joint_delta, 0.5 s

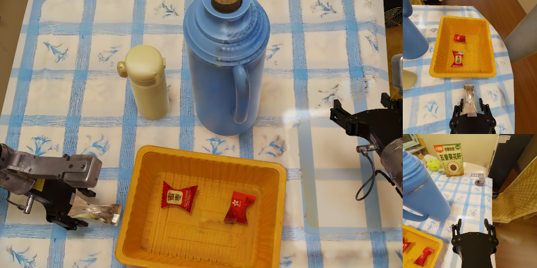R joints -6 19 0 -126 25 61 -7, 468 -236 184, 81 11 -57, 14 -99 0, 71. L joints -64 66 92 -95 -22 11 -60, 331 238 52, -13 -43 -89, -99 12 9, 50. Camera 149 -10 849, 38 4 -93, 1 -100 -4

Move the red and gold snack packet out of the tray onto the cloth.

L448473469425482611487510
